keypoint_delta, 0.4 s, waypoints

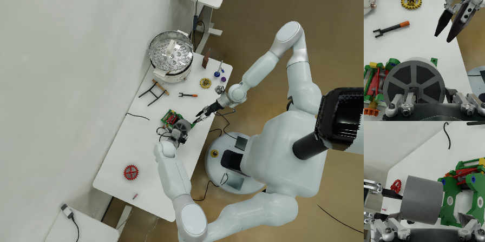R 77 1127 276, -75 55 -36, 25 74 62, 90. L 8 1135 198, 31 84 45, 86 -5 -50, 43. Camera 1336, 0 97 23, 100 0 0

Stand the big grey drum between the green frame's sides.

R491496508486475512505502478 L500500500463502522538498478
